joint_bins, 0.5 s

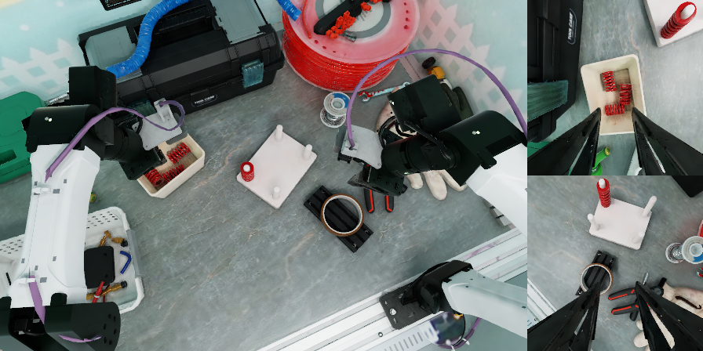R joints 3 74 62 -60 -19 -44, 269 -237 152, 27 32 -91, 77 -64 0, 47. L joints -19 133 132 -75 13 61, 463 104 129, 15 -30 -94, -98 -16 -11, 41. Camera 142 11 753, 29 -13 -95, -39 -92 0

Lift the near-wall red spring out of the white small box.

128 128 128 128 128 128 132 126 141 131 132 127 128 111
